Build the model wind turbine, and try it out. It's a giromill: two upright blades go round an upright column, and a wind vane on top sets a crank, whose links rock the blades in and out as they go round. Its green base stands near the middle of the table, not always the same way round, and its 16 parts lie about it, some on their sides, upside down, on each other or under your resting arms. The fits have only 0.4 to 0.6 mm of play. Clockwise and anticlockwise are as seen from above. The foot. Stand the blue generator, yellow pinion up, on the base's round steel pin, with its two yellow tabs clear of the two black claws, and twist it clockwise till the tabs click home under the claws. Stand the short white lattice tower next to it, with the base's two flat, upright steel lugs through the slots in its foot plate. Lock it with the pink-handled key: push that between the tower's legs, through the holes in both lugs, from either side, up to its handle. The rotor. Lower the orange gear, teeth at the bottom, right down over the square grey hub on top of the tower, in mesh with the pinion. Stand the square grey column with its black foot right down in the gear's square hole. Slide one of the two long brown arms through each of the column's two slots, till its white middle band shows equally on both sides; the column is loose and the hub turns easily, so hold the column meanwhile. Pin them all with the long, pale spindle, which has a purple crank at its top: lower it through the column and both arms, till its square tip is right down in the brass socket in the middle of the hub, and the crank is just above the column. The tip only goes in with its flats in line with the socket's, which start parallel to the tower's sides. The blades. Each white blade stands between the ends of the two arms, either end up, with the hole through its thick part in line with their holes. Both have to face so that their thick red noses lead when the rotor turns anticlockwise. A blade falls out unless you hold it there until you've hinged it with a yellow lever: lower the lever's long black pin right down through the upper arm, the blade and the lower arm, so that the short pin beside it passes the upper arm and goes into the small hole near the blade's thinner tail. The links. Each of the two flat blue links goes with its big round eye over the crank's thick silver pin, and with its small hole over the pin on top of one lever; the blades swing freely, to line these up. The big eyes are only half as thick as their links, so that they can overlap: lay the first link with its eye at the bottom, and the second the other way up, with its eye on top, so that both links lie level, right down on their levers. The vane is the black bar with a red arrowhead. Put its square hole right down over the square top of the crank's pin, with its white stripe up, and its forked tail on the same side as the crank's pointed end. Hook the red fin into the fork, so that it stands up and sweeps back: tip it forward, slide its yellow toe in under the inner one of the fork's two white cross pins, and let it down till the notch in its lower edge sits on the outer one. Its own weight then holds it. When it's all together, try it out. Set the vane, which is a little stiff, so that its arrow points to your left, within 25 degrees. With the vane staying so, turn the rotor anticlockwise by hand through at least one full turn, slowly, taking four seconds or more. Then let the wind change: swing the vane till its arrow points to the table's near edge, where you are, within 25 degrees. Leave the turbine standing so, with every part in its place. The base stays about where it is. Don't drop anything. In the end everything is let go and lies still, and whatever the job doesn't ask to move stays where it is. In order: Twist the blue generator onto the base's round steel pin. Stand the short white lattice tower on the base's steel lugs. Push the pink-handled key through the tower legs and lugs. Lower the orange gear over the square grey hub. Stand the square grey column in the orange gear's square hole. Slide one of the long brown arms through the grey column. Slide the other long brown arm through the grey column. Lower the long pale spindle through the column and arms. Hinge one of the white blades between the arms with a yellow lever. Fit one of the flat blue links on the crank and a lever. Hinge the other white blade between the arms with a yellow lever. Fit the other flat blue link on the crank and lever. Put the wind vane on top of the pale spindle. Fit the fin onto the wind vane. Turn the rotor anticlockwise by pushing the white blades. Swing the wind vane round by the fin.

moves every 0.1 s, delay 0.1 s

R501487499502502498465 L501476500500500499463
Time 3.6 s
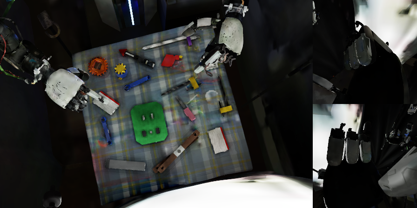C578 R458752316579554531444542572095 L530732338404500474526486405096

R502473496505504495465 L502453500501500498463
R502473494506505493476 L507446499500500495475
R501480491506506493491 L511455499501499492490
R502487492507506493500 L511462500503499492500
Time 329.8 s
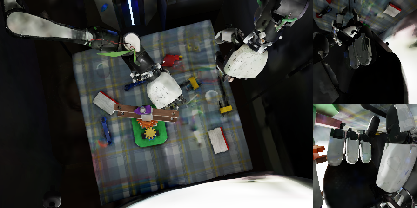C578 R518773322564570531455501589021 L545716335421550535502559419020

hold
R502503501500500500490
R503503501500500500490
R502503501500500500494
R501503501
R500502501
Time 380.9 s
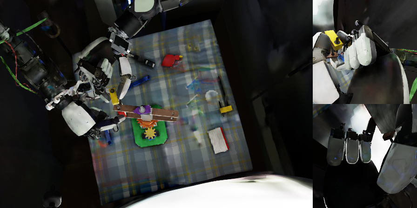C578 R477739301598499522478488597045 L477708300525549417404501471014

L502511500
L502511499501498500490
L502512499502497500490
L502513499502497500490
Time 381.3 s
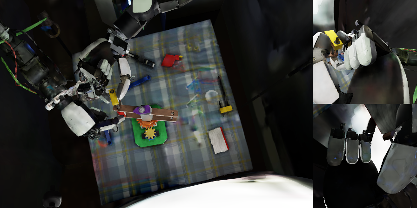C578 R477739301598499522478488597045 L477710300527548417405501470014

L503511499
L503509499
L500500500500500500490
hold
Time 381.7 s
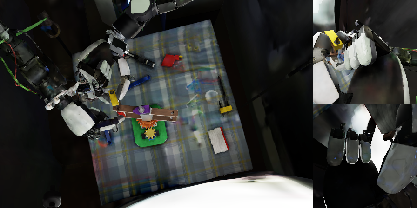C578 R477739301598499522478488597045 L477711300528548417405501469014

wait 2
R500500501500500500514
L501501500
R500500500500500500506 L502500501
R499501499 L502499501
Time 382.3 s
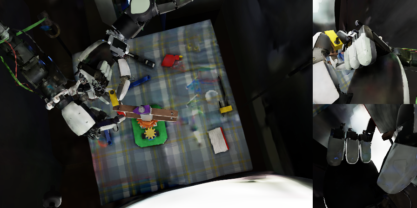C578 R477739301597498522478489597047 L477712300528549417405501469014

R499501499501500501511
R499501499501500501511
R499501499500500501508
R499501499500500500506
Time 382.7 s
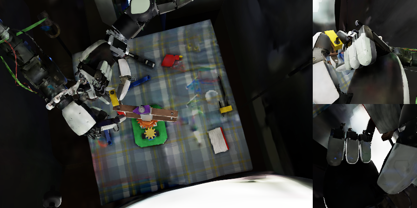C578 R477739301597498523477488597052 L477712300528549417405501469014

R499500500500500500505
hold
hold
R500500500500500500506
R500500500500500500506
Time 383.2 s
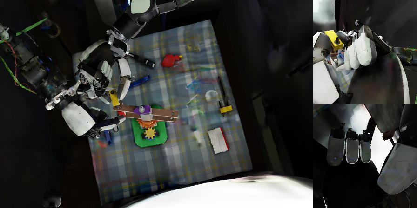C578 R477739301597498522477488597054 L477712300528549417405501469014

R500500500500500500505
hold
hold
R495501499
R490501498
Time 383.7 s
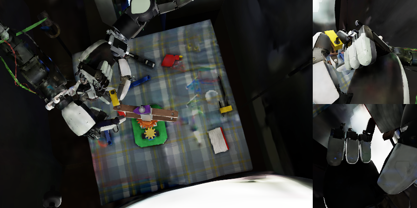C578 R477738301597497523477488597055 L477712300528549417405501469014

R483502495
R477503494
R473504492
R473504493
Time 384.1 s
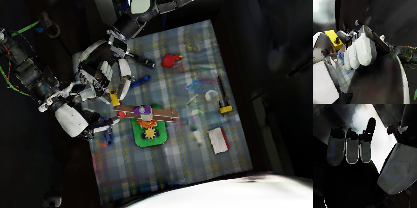C578 R471739300597496523477487596055 L477712300528549417405501469014

R478504494
R482503495
R486502496
R488502496
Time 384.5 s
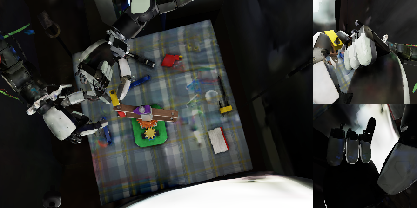C578 R463740298597498523477488597055 L477712300528549417405501469014

R490501497
R491501498
R491501498
R491501498
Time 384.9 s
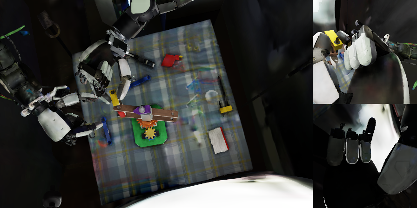C578 R460740297597498523477488597055 L477712300528549417405501469014

R492501498
R495501498
R497501499
hold
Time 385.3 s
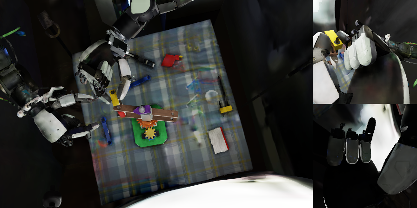C578 R458741297597498522478488597055 L477712300528549417405501469014

hold
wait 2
L500502500500502500490
L500503500500504500490
L501505500500505500490
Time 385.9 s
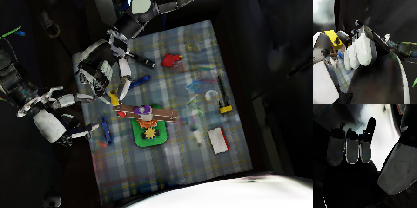C578 R458741297597498522478488597055 L477712300526548416404501471014

L502506499500505500490
L502507499500506499490
L501507500501506499490
L501508500501503500490
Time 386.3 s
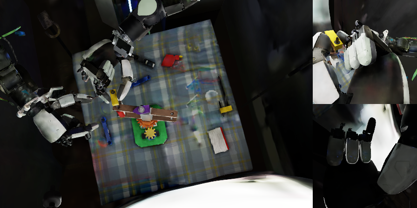C578 R458741297597498522478488597055 L477714300519548415402501479014

L501508500
L500509500
L500508499
L500508499
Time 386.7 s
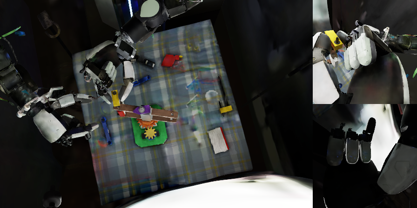C578 R458741297597498522478488597055 L478717300518549415402501480014

L500508499
L500509499
L499509499
L499508500
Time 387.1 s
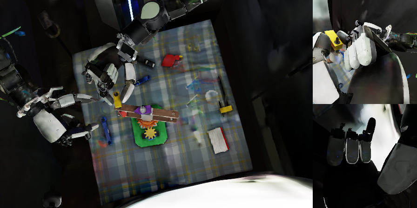C578 R458741297597498522478488597055 L478720300518549415402501480014

L499508500
L499505500
L499502499
L500501499
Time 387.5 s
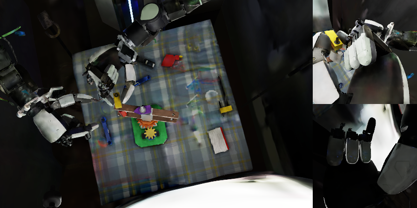C578 R458741297597498522478488597055 L478722300518549415402501480014

hold
hold
hold
R488500501 L499501500500496500490
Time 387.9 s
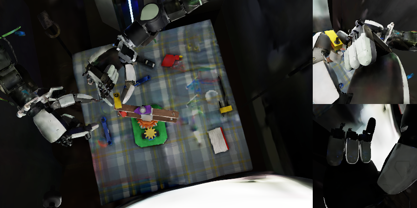C578 R458741297597498522478488597055 L478722300518549415402501480014

R476500503 L499500500500493500490
R469501503 L498501500501492501490
R471500502 L499501500501492501490
R477499501 L499500501500494500490
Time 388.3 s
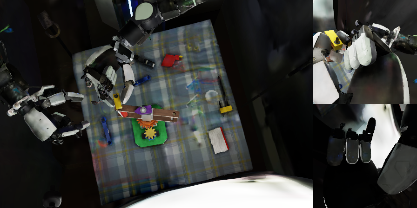C578 R449741298597497523477488597055 L478722300527549417405502470014

R487500500 L499501501500496500490
R490500500 L499500500500497501490
R491499501 L500500500500497501491
R490500501 L500500500500497500491
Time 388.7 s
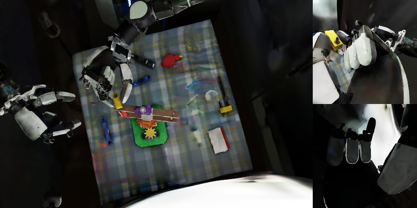C578 R444741299597498523477488597055 L478722300531549418406501465014

R490500501 L500500500501497500491
R491500501 L499500500
R492500501 L499499499500497500491
R492499500 L500498499
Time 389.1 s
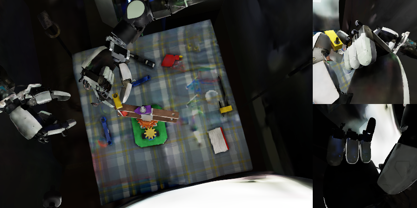C578 R441741299597498523477488597055 L478723300533549420407502463014

R494499500 L500498499
R497499499 L500498499500495500491
L500498499500492500491
L499499499500490501491
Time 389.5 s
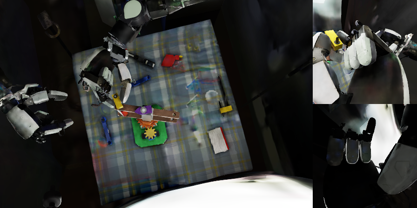C578 R439741299597498522478488597055 L478723300539549422410502457014

L498499500500490501491
L498499500499494500491
hold
hold
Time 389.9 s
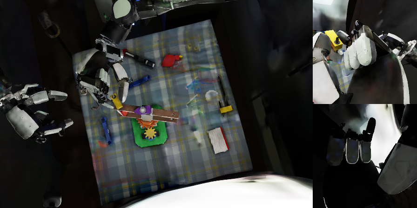C578 R439741299597498522478488597055 L477723300544549425414501450014

hold
hold
hold
hold
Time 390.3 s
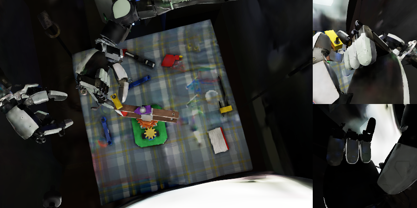C578 R439741299597498522478488597055 L477722300545549425414501449014

hold
hold
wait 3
R511502498496502494460
R523503496492503488460
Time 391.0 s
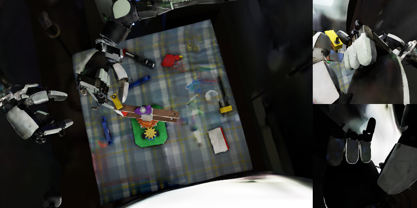C578 R439740298598498521479492597048 L477722300545549425414501449014

R532505497491503484460
R536509500492502484477
R536509499492502483490
R535507498492502483500
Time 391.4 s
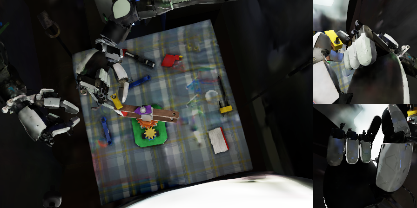C578 R449741296597484518483507598006 L477722300545549425414501449014

R532507498492502485500
R528507499493501487500
R523506499495501489500
R515505500497501494500
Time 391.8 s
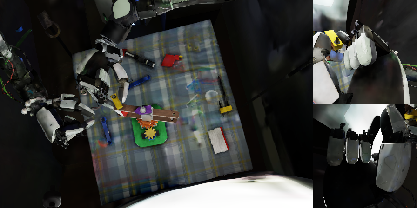C578 R460743294593467518488522597005 L477722300545549425414501449014

R513504500497501495500
R512502500497500495500
R511501499497501495500
R510502499497501495500
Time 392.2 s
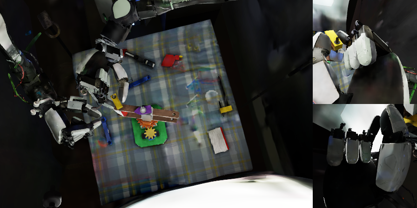C578 R463744294591463519491526596005 L477722300545549425414501449014

R510503500498500495500
R510503500498500496500
R510502500498501496500
R507501500498501497500
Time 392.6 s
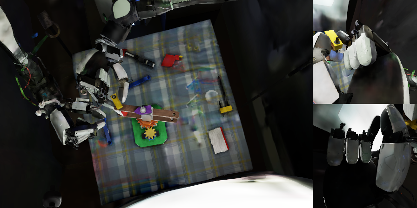C578 R466744293589459519494530595005 L477722300545549425414501449014

R505501501
R502501501
hold
hold
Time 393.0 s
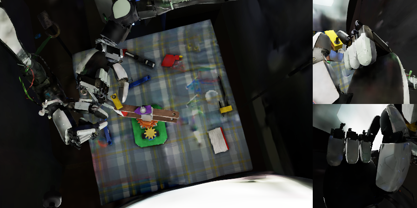C578 R467744293589458519494531595005 L477722300545549425414501449014

hold
R504500504
R507500508
R508500511
R508499512
R505499508
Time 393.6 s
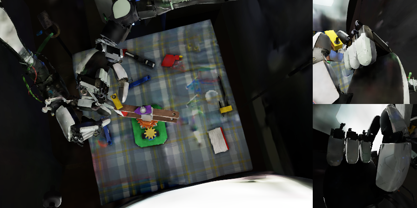C578 R470745296589458519494531595005 L477722300545549425414501449014

R503499506
R501499505
R501499505
R501500506
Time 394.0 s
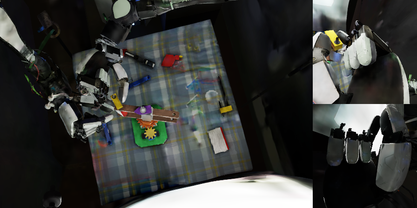C578 R471745299588458519494531595005 L477722300545549425414501449014

R501500506
R501499506
R501499506
R501500506
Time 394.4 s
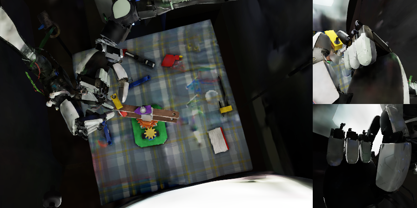C578 R472744301588457519494531595005 L477722300545549425414501449014

R500500504
hold
hold
hold
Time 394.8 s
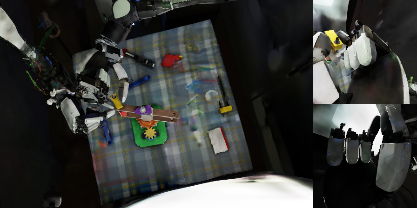C578 R472744302588457519494531595004 L477722300545549425414501449014

L500501500
R500500501 L500503500
L500503500
R501500501 L500504500
L500504500
L500505500
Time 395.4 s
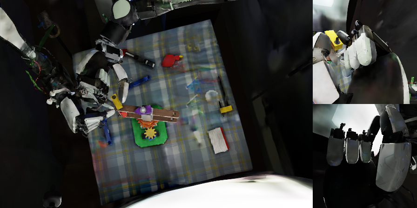C578 R473744302588457519494531595004 L477723300545548425414501449014

L500505500
L500505500
L500505500
L501506501
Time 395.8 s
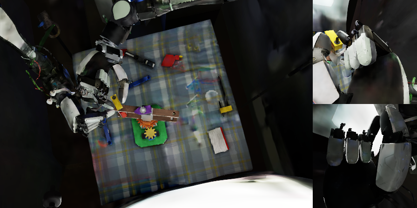C578 R473744302588457519494531595004 L477723299545547424414501449014

L501505501
L500504501
L500504501
L501504500
L501504500
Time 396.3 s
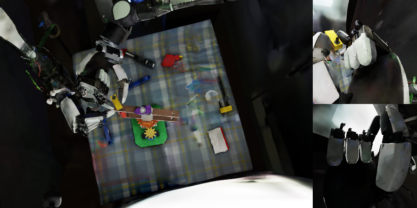C578 R473744302588457519494531595004 L477724300545547424414501449014

L501503500
hold
hold
hold
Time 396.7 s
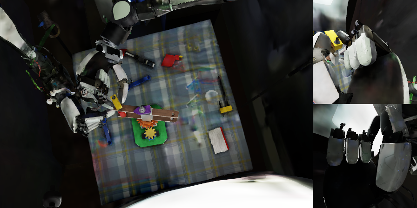C578 R473744302588457519494531595004 L477724300545548424414501450014

L500500500501502500491
R499500500 L500500500500504501491
L500500501500505501491
R499500499 L501498501499506500491
L500496500499506500491
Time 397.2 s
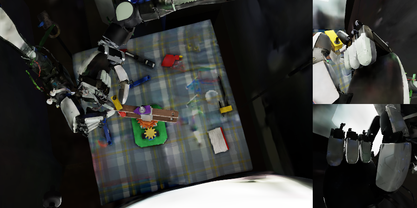C578 R473744302588457519494531595004 L477726300540550423411501454014

L501496500499506500491
L500496500499504500491
L500496500
L499497500
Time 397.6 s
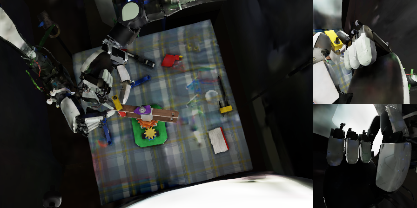C578 R473744302588457519494531595004 L477726300537550422409501458014

L499497500
L499496500
L499497500
hold
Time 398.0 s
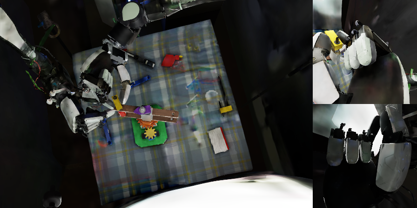C578 R472744302588457519494531595004 L477726300536550421409501458014

hold
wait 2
R491500496 L500501500
R481500492 L500502500
R477501491498499504531 L500503500
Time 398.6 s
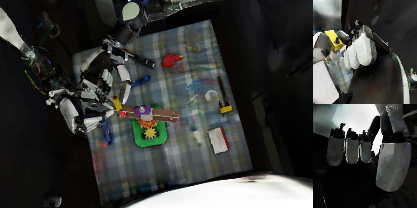C578 R470744301588456519494530595004 L477725300536549421409500459014

R478500492496499507531 L500504499500499500491
R482499496493497512522 L500503500
R485498499491496516514
R486498500491496518509
